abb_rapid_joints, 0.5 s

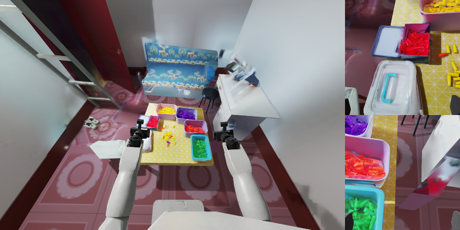R joints 6 -9 -1 97 0 -40 -1, 588 -310 397, 77 -12 -63, -1 -98 18, 89. L joints -5 9 0 -97 0 40 -1, 601 298 412, 79 10 -60, 0 -99 -16, 89. Torso joints -135. Base. Camera 159 61 1136, 63 0 -78, 0 -100 0
T_ROB_R: MoveAbsJ [6.5,-9.5,-0.9,96.9,0.3,-40.4,-0.7], vmax, fine, tool0;
T_ROB_R: g_MoveTo 88.9;
T_ROB_L: MoveAbsJ [-5.4,9.2,0.2,-97.3,0.4,39.6,-0.8], vmax, fine, tool0;
T_ROB_L: g_MoveTo 89.4;
Set_torso [-135.0];
Set_base [0.0,0.0,0.0];

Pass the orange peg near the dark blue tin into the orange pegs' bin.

Set_base [25.1,1.4,0.0];
